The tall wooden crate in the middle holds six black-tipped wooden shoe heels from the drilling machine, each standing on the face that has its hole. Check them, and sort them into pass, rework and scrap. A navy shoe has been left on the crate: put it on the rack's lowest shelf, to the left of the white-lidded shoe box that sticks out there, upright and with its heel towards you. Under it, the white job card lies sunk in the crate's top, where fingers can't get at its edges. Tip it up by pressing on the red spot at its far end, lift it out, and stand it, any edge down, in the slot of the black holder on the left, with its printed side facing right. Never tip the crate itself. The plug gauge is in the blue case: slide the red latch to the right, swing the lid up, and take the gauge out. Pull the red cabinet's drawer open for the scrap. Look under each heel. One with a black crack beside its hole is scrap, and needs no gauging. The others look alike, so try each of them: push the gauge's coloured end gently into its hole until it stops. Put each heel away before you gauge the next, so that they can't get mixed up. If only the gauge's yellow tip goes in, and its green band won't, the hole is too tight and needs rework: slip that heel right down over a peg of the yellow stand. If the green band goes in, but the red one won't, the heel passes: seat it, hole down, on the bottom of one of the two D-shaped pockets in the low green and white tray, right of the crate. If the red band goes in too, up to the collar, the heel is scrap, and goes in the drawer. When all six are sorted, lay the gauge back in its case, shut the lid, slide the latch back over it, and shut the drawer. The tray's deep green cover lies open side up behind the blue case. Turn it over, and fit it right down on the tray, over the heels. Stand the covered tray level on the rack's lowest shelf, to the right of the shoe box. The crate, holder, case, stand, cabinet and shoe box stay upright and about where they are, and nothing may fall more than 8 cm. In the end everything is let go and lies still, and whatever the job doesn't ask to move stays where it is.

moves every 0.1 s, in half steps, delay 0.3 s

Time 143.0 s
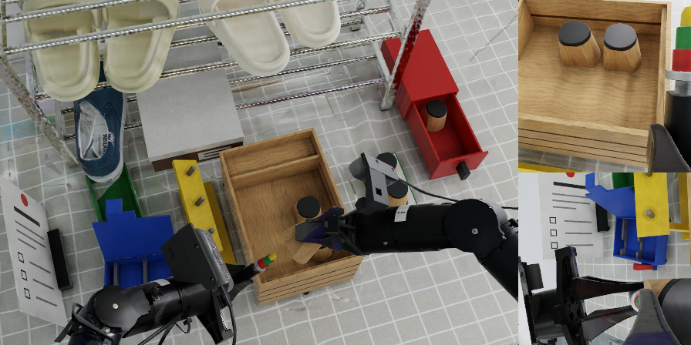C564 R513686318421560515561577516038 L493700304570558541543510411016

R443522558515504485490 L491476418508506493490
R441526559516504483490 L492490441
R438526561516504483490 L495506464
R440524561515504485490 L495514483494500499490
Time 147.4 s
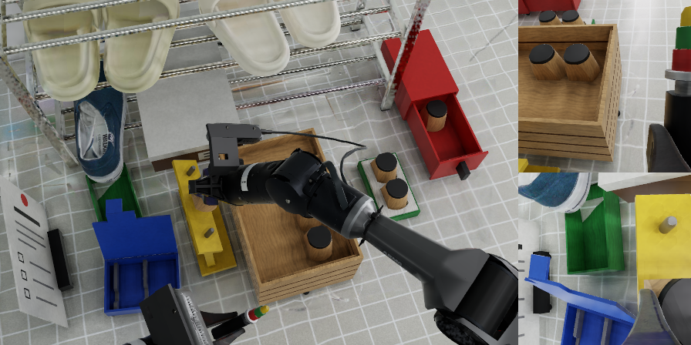C564 R478706345444577531582550527038 L491693288575551543541516410016

R498502500
R498506500
R496508499
R496510499
R494510499
R494510499
R491512496
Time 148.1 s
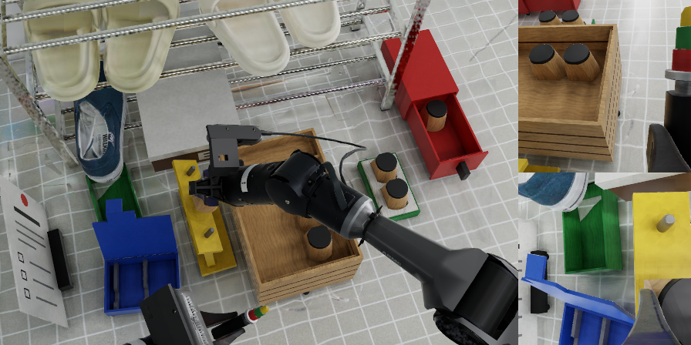C564 R478708345444577531583550527038 L491693288575551543541516410016

R489514496
R491512496
R490512498
R490512498
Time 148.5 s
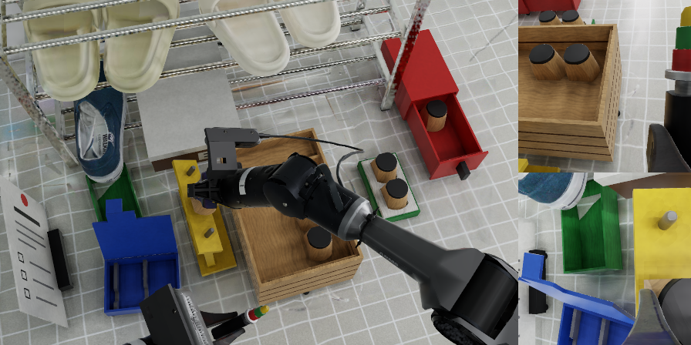C564 R477709344444577531583550527038 L491693288575551543541516410016

R492512498
R494508499
R496502499
R498500500
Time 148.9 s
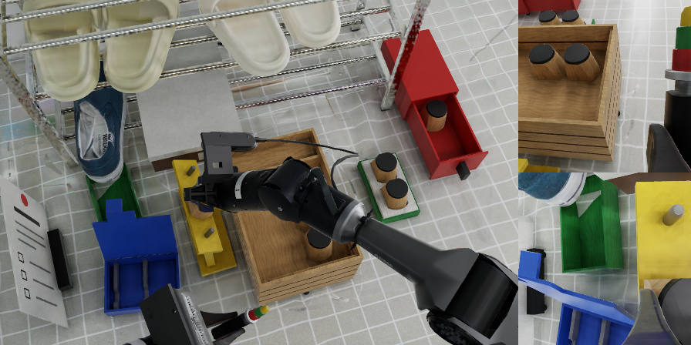C564 R476711344444577530583549527038 L491693288575551543541516410016

hold
R498500500500500500519
R498500500500500500519
R498500500500500500517
hold
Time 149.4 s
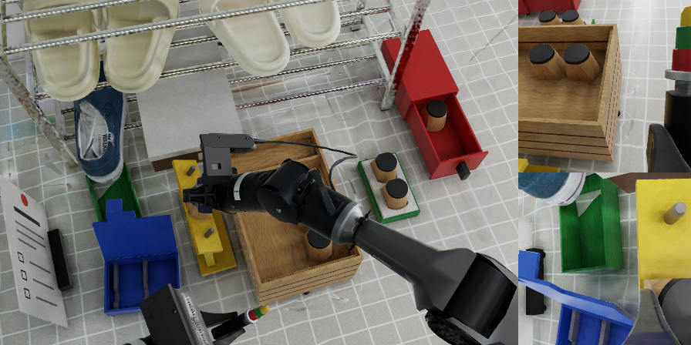C564 R476712344444577531583549527039 L491693288575551543541516410016

hold
hold
hold
R509486506
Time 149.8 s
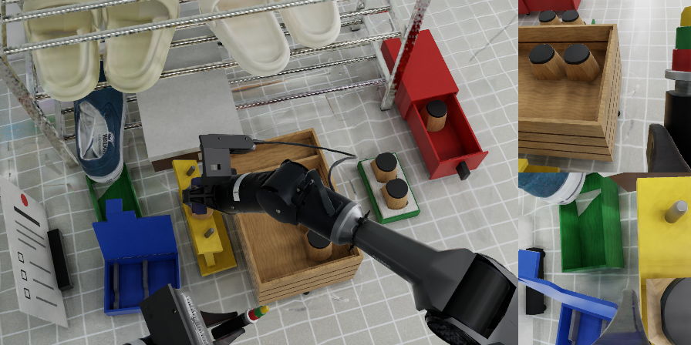C564 R476712344444577531583549527056 L491693288575551543541516410016

R518472510500502500500
R545462509502502492500
R570454508503502484500
R562458505505502487500
R571474501506502479500
R582492497508502473500
R583502495506502471500
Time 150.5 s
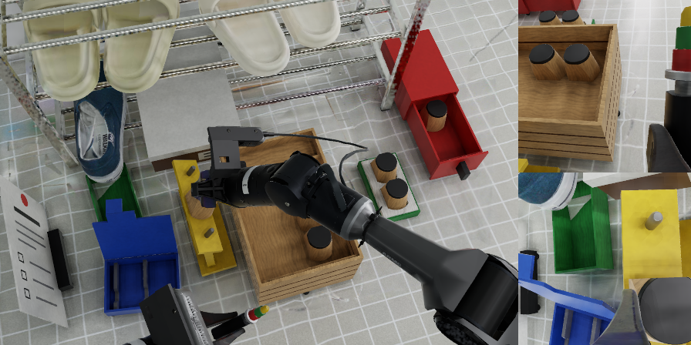C564 R481707345447579532585546527056 L491693288575551543541516410016

R591506495507502469500
R595504493509504467500
R587504494506504471500
R587502496506504471500
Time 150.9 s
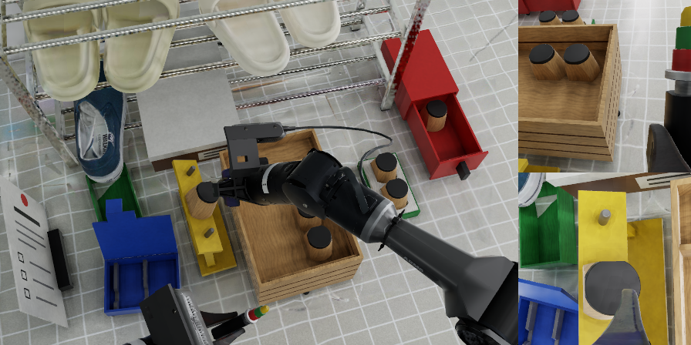C564 R493705345459584536590532529056 L491693288575551543541516410016

R585504495506504471500
R583504495506504473500
R564502495505504478500
R550512496503504484500
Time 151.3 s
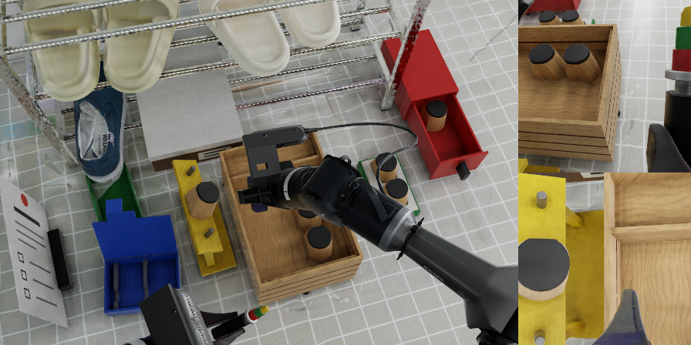C564 R506705344472587541594516530056 L491693288575551543541516410016

R540518496502504488500
R536524495500502490500
R527520498502502492500
R523514499501502494500
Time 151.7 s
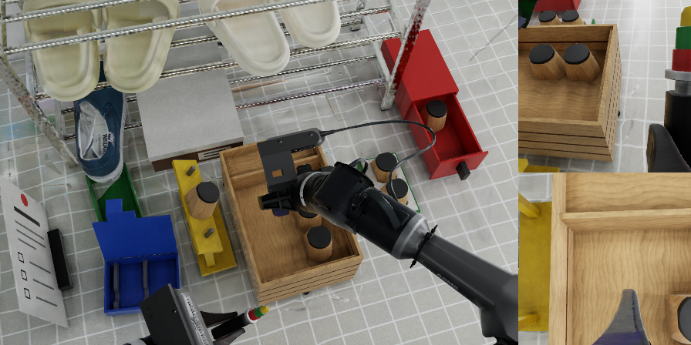C564 R514707344482588544595505529056 L491693288575551543541516410016

R520510500503502495500
R521510498
R521510498503502496500
R517508497
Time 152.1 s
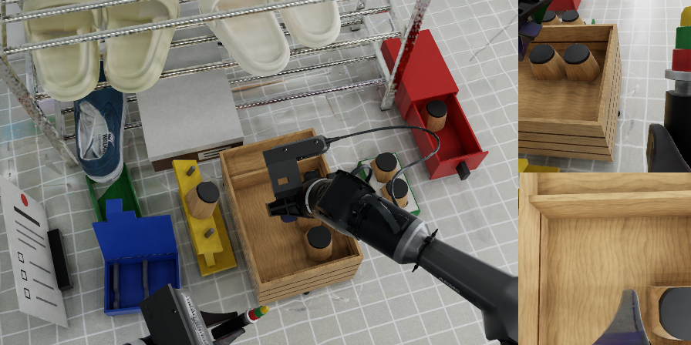C564 R517710343485589544596501529056 L491693288575551543541516410016

R513502499
R511500498
R509498498
R509498498
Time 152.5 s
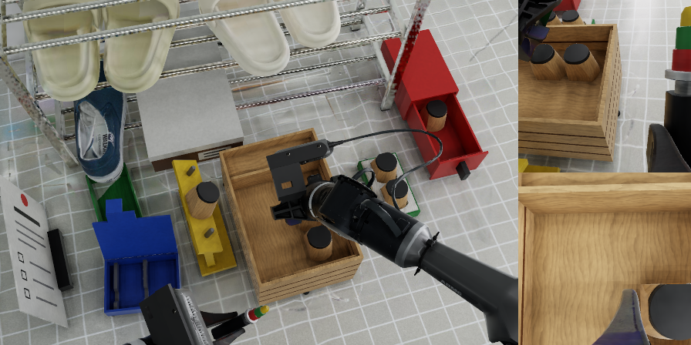C564 R518712343487588545596500529056 L491693288575551543541516410016

R508498500
R506498499
R506500499
R506500501
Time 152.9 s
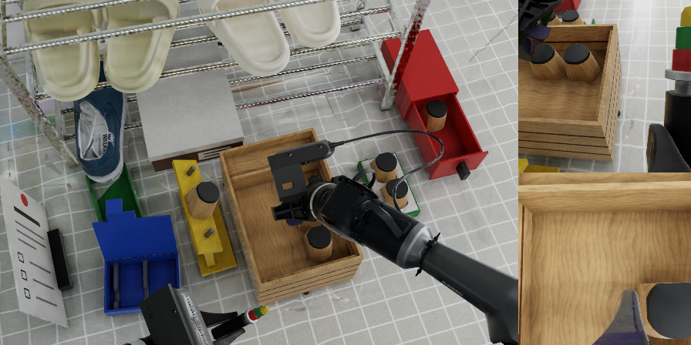C564 R519712343487588545596500529056 L491693288575551543541516410016

hold
hold
hold
hold
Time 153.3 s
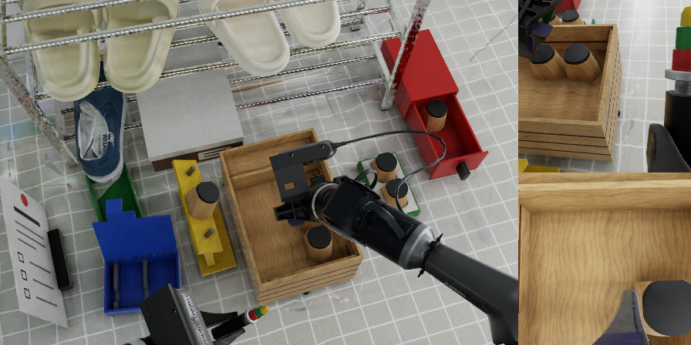C564 R519711343487588545596500528056 L491693288575551543541516410016

R498510500500498498500
R498522498
R496538497498496498500
R495552497498494500500
R492556498
R494558501
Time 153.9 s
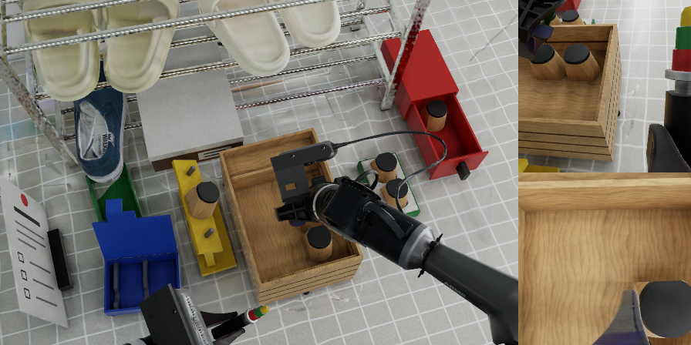C564 R520714343487588546596499529056 L491693288575551543541516410016

R496540501
R496524501
R496512501
R498510502
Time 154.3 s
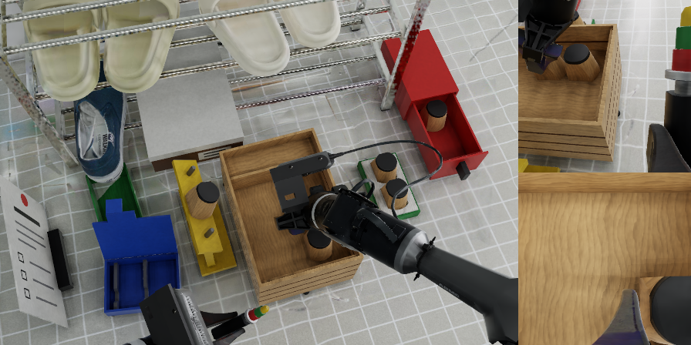C564 R519721343486588545595499531056 L491693288575551543541516410016

R498510502500500498460
R498510500498500498460
R498510500498500498460
R498508498498498498463
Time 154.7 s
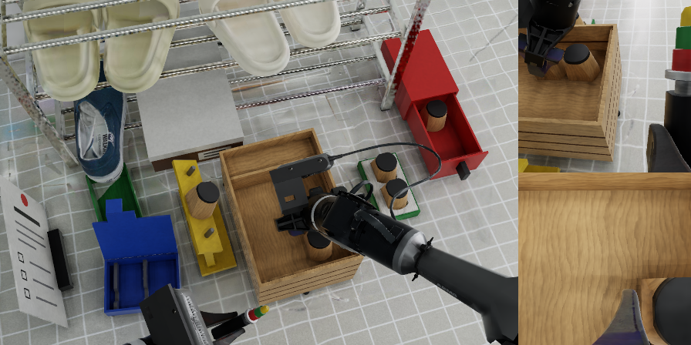C564 R519721343486588545595499531042 L491693288575551543541516410016

R498508498498500498463
R498508498498500498463
R498484498
R502462498
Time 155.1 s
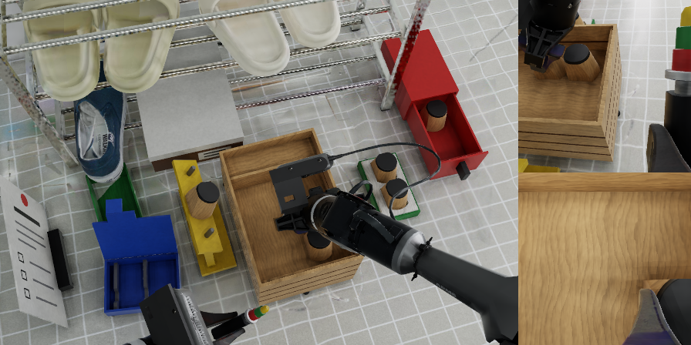C564 R519721343486588546595499531037 L491693288575551543541516410016

R503434496498500502490
R501408494499500506490
R501404494500500508490
R505406485495500523490
R505414475488500536490
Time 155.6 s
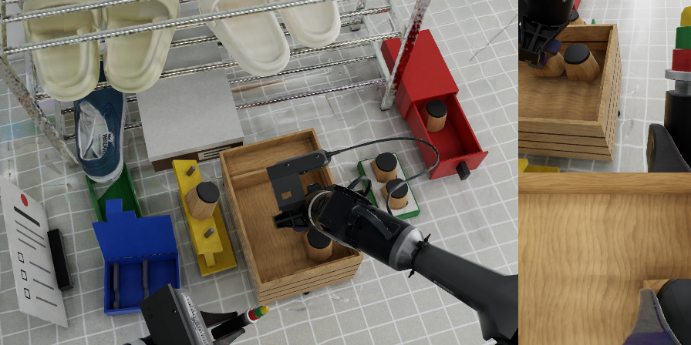C564 R519717343488589544595498531037 L491693288575551543541516410016

R505424466484500546490
R500434461481498549490
R498444459483498552490
R498446461483498552490
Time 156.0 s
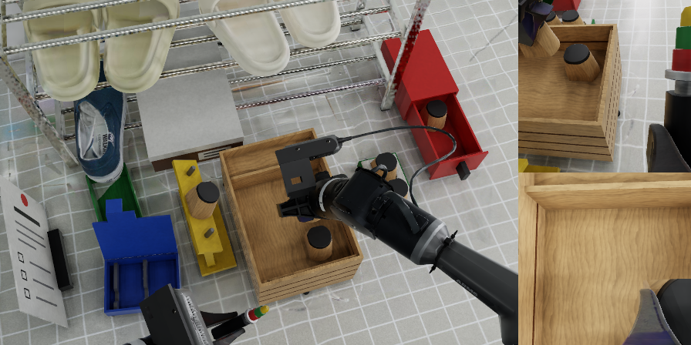C564 R519707341479589540595509530037 L491693288575551543541516410016

R496444462485498552490
R496440462485498552490
R496440462487498554490
R496438462487498554490
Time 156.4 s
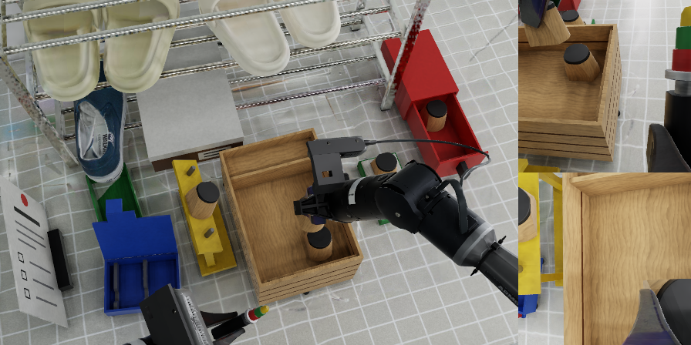C564 R520700334454585528588539526037 L491693288575551543541516410016

R497438465487500554490
R497438465487500552490
R498438461487498552490 L518492522498500491490
R498440459488496549490 L532486541497500485490
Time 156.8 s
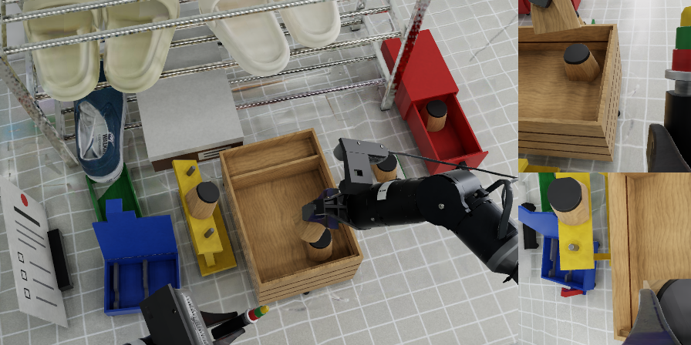C564 R519696329436574520577561521037 L491693288574551543541516410016

R497450467492496537490 L533482540499500485490
R498456473496498530490 L531482545499500485490
R499460477497498524490 L528486543499500487490
R500462480499498522490 L528484541500500490490
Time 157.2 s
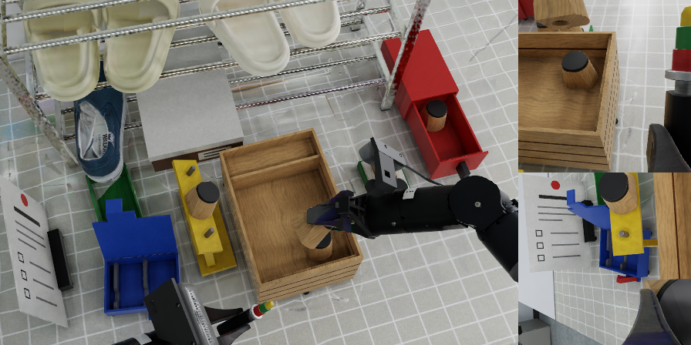C564 R519689324418556514558581512037 L494692292577549541541511410016

R500464480500498520490 L523486536500500490490
R500466482501498516490 L520486531502500492490
R499468484501498515490 L517488526502500492490
R501468484503498515490 L515490524501500494490
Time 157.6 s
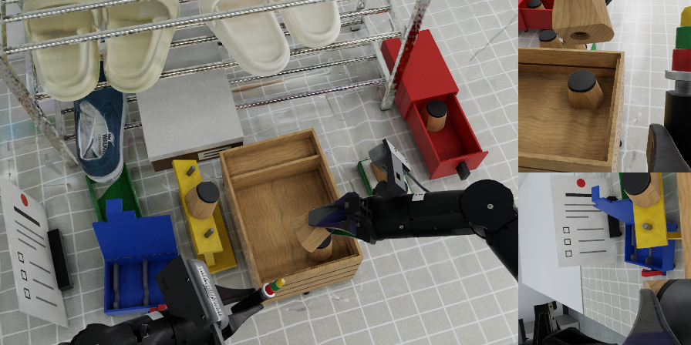C564 R519687323414549513550586509037 L498690297580545541542508409016

R501470484503498515490 L516492522501500494490
R501470484503496515490 L516492522501500494490
R499470485501496513490 L514492521
R499470485504498511490 L511492517
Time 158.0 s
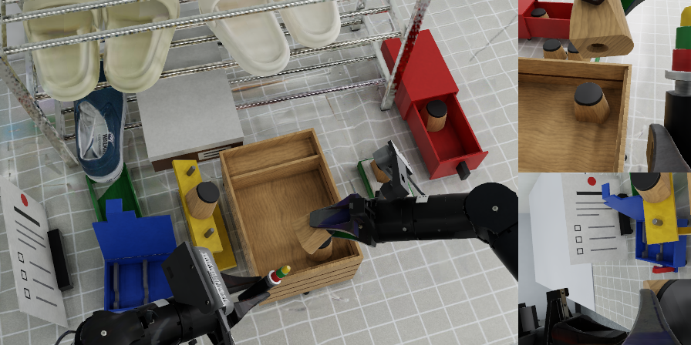C564 R519687322412546512547588507037 L500689300581543541542506410016

R501472488504498509490 L508494512
R500474490505498507490 L505496507
R500474490505498507490 L505496507
R500474490505498507490 L505496507
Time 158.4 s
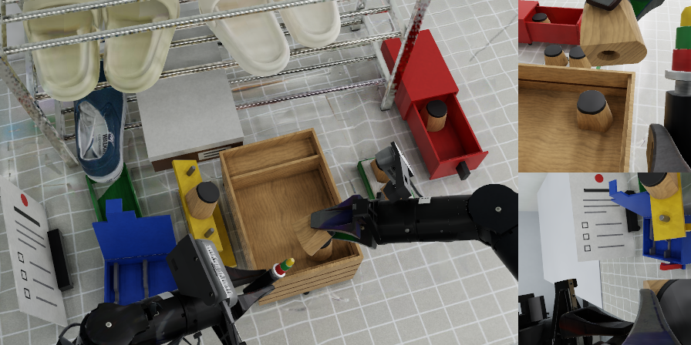C564 R519686321411544511544589507037 L501689302581542541543506410016

R500478492505498507490 L505496507
R501486496 L503496507
R500494498 L501498504
hold
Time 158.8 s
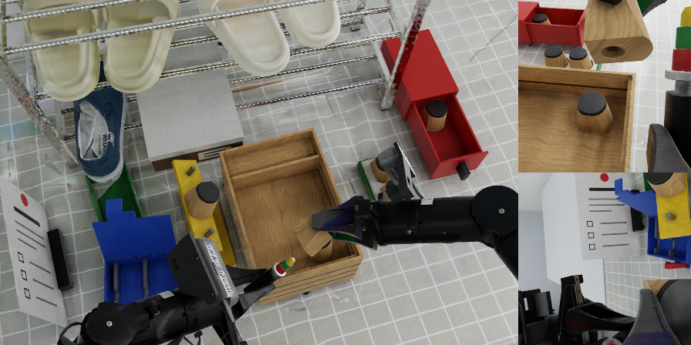C564 R519684320410542511543590508037 L501689302581541541543506410016

hold
hold
hold
R495502497504502491490 L492514507497500505490
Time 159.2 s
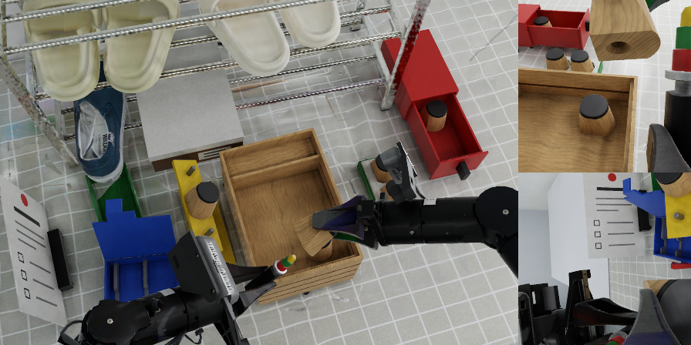C564 R519683320409540511541591509037 L502688303581541541543506410016

R487504495508502479490 L485530515494498511490
R484504497512504474490 L479542520490498516490
R487502501514504474490 L477548520490498520490
R491500504513506478490 L475544519490496520490
R494500507512506480490 L478538516492496517490
R494498509512506484490 L479532514493496515490
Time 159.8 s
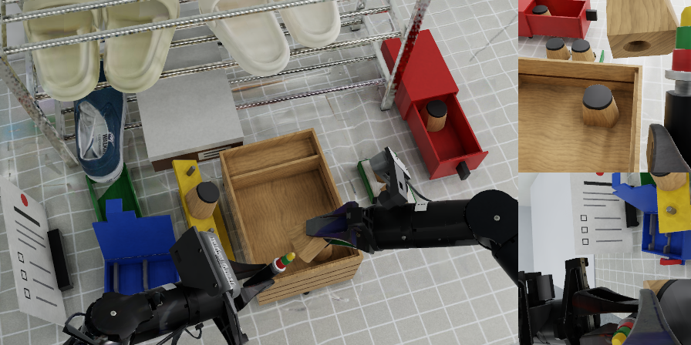C564 R517683318413548511549586512037 L501692305580546540542506409016

R496498509510504490490 L483524511496496511490
R498496510507504495490 L489518512494498511490
R498496510505504497490 L495514513494498511490
R500494510504504499490 L499512516494498511490
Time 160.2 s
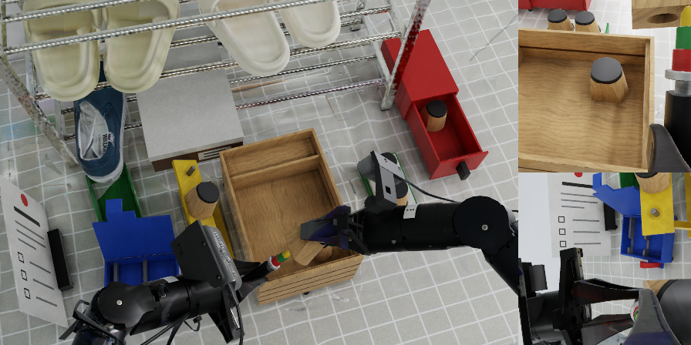C564 R516684317419556515558580516037 L498698307575554538541506409016

R500494510504504499490 L501514515496498511490
R500494510504504499490 L502512511496498509490
R498494508 L499510506496498507490
R499496506 L498508502
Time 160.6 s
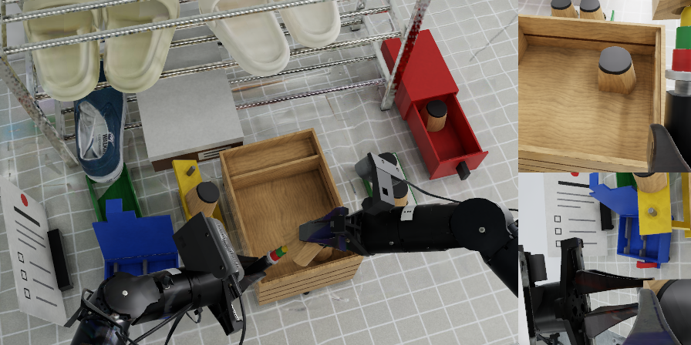C564 R516684317419557515559579516037 L498699310572558537542505409016

L496506499
L496504499
L496504499
L496504499
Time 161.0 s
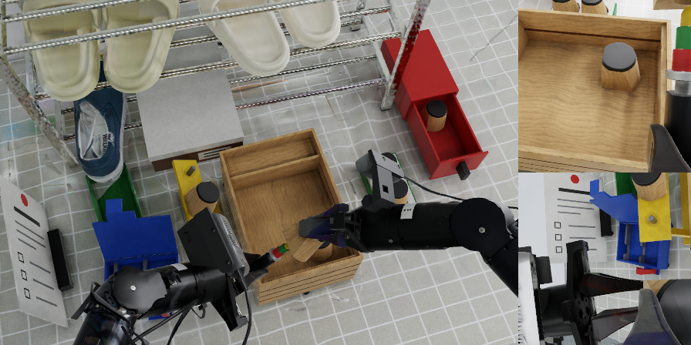C564 R516683318420557517559579517037 L499700310571560537542505409016

L496504499
hold
hold
hold
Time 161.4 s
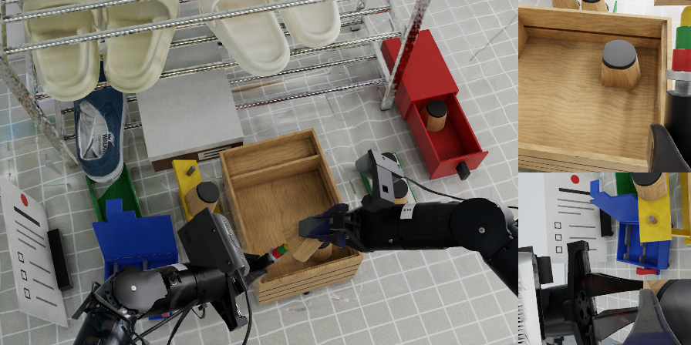C564 R516683318420557517559579517037 L498700310570561536542505410016

hold
L504496501
L507492504
L513488505
L517484508
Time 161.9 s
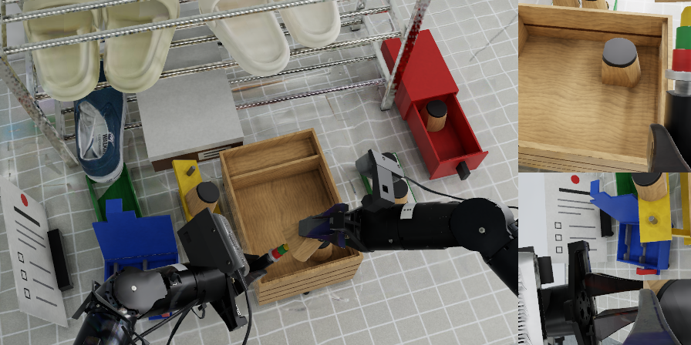C564 R516683318420557517559579517037 L498701310570561536542505410016

L519484508
L521484508
L513490505
L507494504
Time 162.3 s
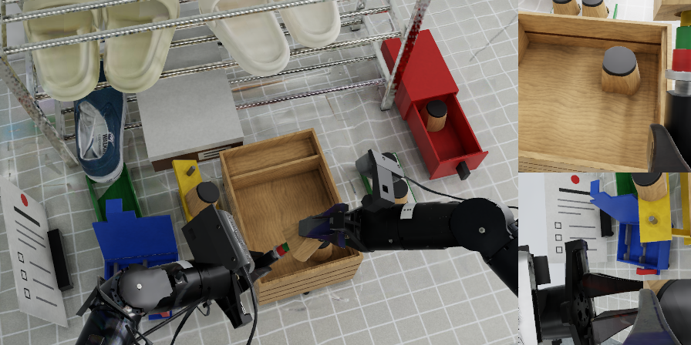C564 R516683318420557518559579517037 L500699311570561537542505410016

L504496503
L504496503
L504496503
L504496503
